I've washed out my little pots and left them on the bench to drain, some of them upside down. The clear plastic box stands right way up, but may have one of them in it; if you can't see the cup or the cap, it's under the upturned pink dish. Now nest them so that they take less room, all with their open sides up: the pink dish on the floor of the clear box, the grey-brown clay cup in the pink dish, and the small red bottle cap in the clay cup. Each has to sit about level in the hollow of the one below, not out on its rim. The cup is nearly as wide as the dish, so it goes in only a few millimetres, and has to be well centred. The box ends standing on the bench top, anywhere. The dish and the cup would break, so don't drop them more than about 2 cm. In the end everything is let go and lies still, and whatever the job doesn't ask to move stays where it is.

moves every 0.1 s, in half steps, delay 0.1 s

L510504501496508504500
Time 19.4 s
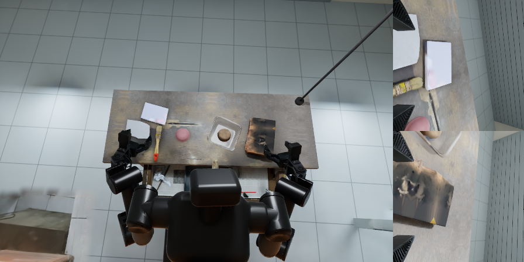C570 R602795340485561578599502517103e582779221 L431791353523559577595501470103e438782234

L520508503495514510500
L532512504491522517500
L540518504487528519500
L542518503487532521500
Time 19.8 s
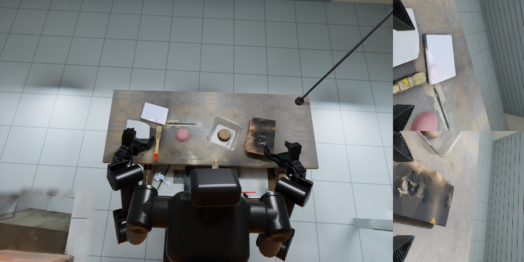C570 R602795340485561578599502517103e582779221 L436793354527565571591507459103e430780236

L540516506487532521500
L540516506487530521500
L539514508487530521500
L541514508487532521500
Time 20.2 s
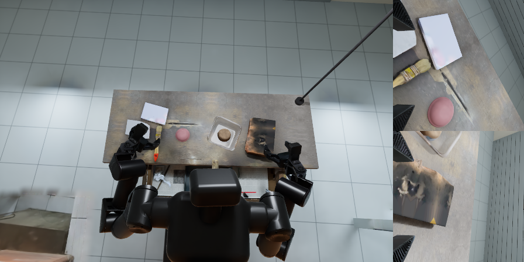C570 R602795340485561578599502517103e582779221 L444797354531575558579513440103e415774245

L539512510489532521500
L539512510489530521500
L539512508489530521500
L539510510489532521500
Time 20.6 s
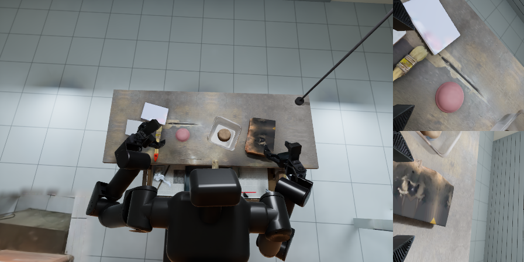C570 R602795340485561578599502517103e582779221 L452801355532584544562517423103e404766259

L537510512489530521500
L537508514489530523500
L537506514491530523500
L535504516491530521500e509464586
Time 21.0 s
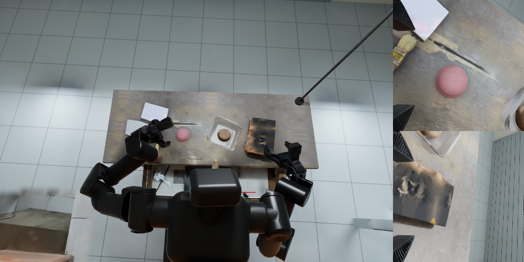C570 R602795340485561578599502517103e582779221 L461805355527592529541516410103e399757277

L535506516491530521500e519468581
L541508516491530521500
L541506516491530521500
L541504518491530519500
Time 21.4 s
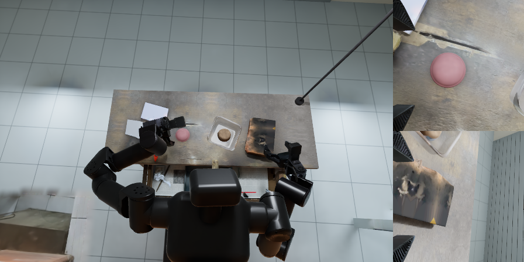C570 R602795340485561578599502517103e582779221 L468808355518597516519512403103e403751292

L537506516491528519500
L525502515495516512500
L521500511497514510500
L520504507495516510500
